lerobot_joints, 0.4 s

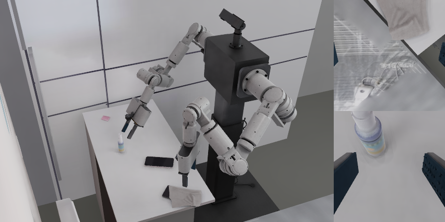R joints -50 96 56 -86 4 92 26, 549 -95 88, 54 11 -83, 19 -98 -1, 60. L joints -142 -66 123 -107 -64 132 -14, 411 419 206, -5 -3 -100, -68 -73 5, 94. Camera 872 1410 1275, -28 -78 -56, -94 34 0
{"right_j1.pos": -49.9, "right_j2.pos": 96.2, "right_j3.pos": 55.7, "right_j4.pos": -85.8, "right_j5.pos": 4.3, "right_j6.pos": 91.7, "right_j7.pos": 26.2, "right_grip.pos": 64, "left_j1.pos": -141.9, "left_j2.pos": -66.2, "left_j3.pos": 123.2, "left_j4.pos": -107.4, "left_j5.pos": -63.6, "left_j6.pos": 132.0, "left_j7.pos": -13.9, "left_grip.pos": 100}

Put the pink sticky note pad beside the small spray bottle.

{"right_j1.pos": -51.8, "right_j2.pos": 93.3, "right_j3.pos": 75.0, "right_j4.pos": -83.8, "right_j5.pos": -9.7, "right_j6.pos": 94.2, "right_j7.pos": 32.0, "right_grip.pos": 64, "left_j1.pos": -141.9, "left_j2.pos": -66.2, "left_j3.pos": 123.2, "left_j4.pos": -107.4, "left_j5.pos": -63.6, "left_j6.pos": 132.0, "left_j7.pos": -13.9, "left_grip.pos": 100}
